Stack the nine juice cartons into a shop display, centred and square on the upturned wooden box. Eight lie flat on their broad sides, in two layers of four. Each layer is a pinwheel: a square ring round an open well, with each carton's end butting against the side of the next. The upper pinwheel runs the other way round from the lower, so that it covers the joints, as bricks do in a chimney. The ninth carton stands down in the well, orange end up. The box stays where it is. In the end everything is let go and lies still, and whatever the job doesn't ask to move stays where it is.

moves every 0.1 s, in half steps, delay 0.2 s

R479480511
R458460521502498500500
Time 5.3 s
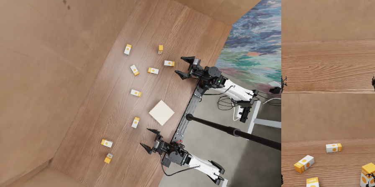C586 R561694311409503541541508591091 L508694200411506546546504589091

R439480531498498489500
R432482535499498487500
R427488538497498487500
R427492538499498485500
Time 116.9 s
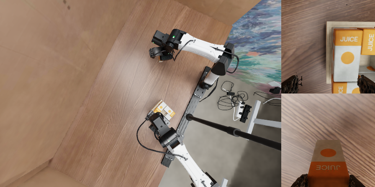C586 R540708327494600504483495598036 L529701221490598516569496572061

R518470414495488505490 L497512462
R519472412495488505490 L496510464
R520472414493488504490 L498508465499506498500
R522474415493488504490 L498508465
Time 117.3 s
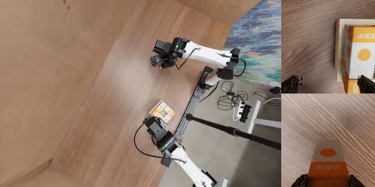C586 R541703314491600503474495596036 L525701216490598515569496572061

R522474415493488504490 L498508467
R522476415495488505490 L496508466500504500500
R522476417495488505490 L498510467
R524476417493488503490 L498510467
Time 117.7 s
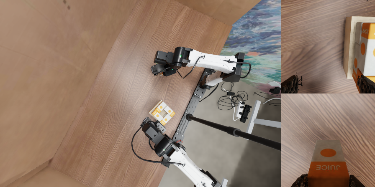C586 R541699299489599500464495593036 L522701211489598514569497572061

R514466421494490507490 L497510469
R503454425495490513490 L499510469
R498454446494494515504 L504510476499506498500
R501452445494494515500 L503512478499506498500
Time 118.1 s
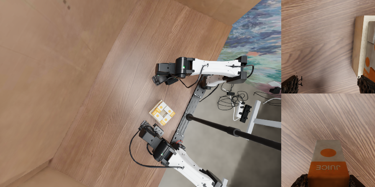C586 R542697288489599499457496590036 L519701207488598514569498573061

R506458438495492513490 L500514475499504496500
R508470424496488507490 L492514471
R508480424498488501490 L488512474497504495500
R505480427497490503490 L482504479499504498500
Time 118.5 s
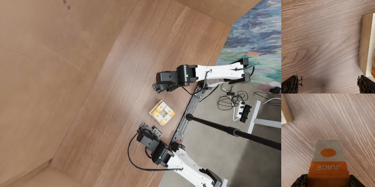C586 R541693278485599497451495587036 L517701203488598513569499572061

R504484431499490504504 L475494482501504502500
R504486429500490502500 L474488481503504505500
R505484427499490504490 L478490480503504503500
R502484429499490504490 L480496479
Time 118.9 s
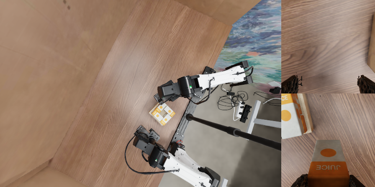C586 R542691264484599494443496582036 L514701199489599511569500573061

R504484429499490504490 L483498477
R504486431499490504490 L483496477503506503500
R504490431499490504504 L484496480503506503500
R504492458 L488496489503506503500
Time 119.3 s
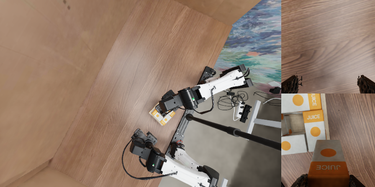C586 R542689251483598491436496577036 L510701194488599511568500573061

R500494463501498504490 L488496491
R498492465501498504490 L488498491
R497494458 L486498489
R498496473499500504504 L489498493
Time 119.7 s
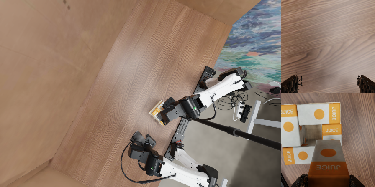C586 R542688241483598490432495573036 L508701191488599511569501572061

R503504488500500500500 L495502497502504500500
R503510497500500498490 L499506498
R505516497 L501508496500502498500
R507520496503500497490 L504512493
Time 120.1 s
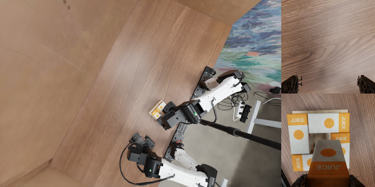C586 R542689237483598490431495572036 L507701189488599510570501571061

R513524499504498493504 L504514493499502496500
R514530501504498491500 L506516491
R516532504504498491490 L508520492497504493500
R516528504504498493490 L508518492
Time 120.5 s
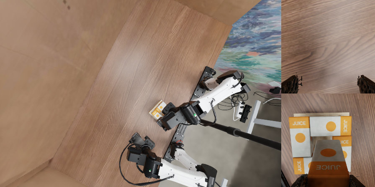C586 R542690235482598489431495572036 L507701189489599510571501571061

R514522501501500494490 L508516492
R512518501 L510514494
R512516503501500494504 L510514494
R512514503 L510514494
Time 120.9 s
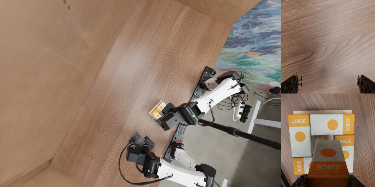C586 R543692235484598490430496572036 L507702188490599510572501570061

R512514503501500494490 L510514494
R509514504 L509514496
R509512504 L507508497
R506506501500500498504 L502504499
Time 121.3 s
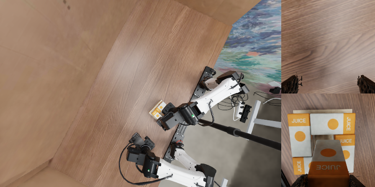C586 R543692235485598491430496572036 L507703188491599509572500570061

R504502501
R500498500500500500490
hold
hold
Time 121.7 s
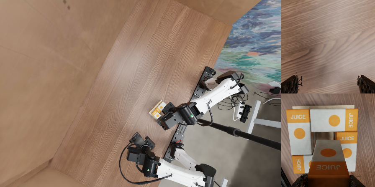C586 R544694236486599492430496572036 L508704187492599509572499570061

R501502494
R502506492500498498504
R502510490502496499500
R500516490503496497490
R500514492
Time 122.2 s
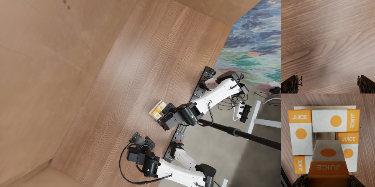C586 R544694235487599492430497571036 L508704187492599509572500570061

R497516495
R495516497503500497490
R497522497505500495504
R498520500505500495500
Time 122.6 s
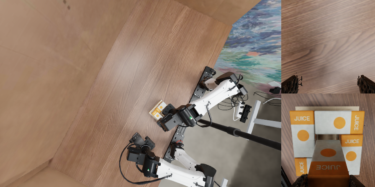C586 R544695234488599492429497571036 L508704187492599509572500570061

R496516499503500497490
R496514499503500497490
R496520499503500495490
R494522499505500495504
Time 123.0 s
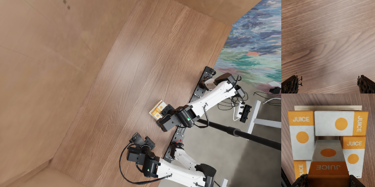C586 R544698234490599494429497570036 L508704187492599509572500570061

R494520499
R494518499503500497490
R494518499
R494522499505500495490
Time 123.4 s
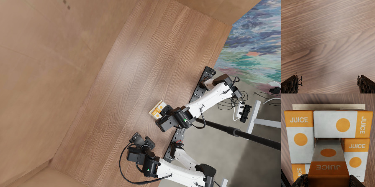C586 R544701233492600495429498570036 L508704187492599509572500570061

R496524501505500495490
R496522501505500495504
R496518501
R496518499503500497490
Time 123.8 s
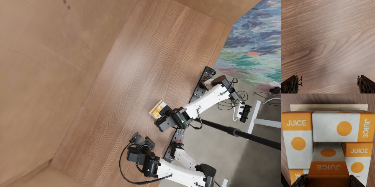C586 R543704233495600497429499570036 L508704187492599509572500570061

R496522501505500495490
R496526501506500493490
R496524501505500495504
R496520501503500495500
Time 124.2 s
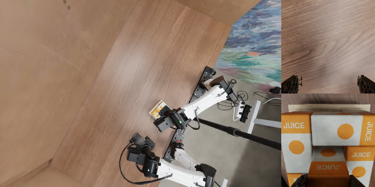C586 R543706233496600498429499570036 L508704187492599509572500570061

R496516501503500497490
R494516501
R494514501503500497490
R494512501
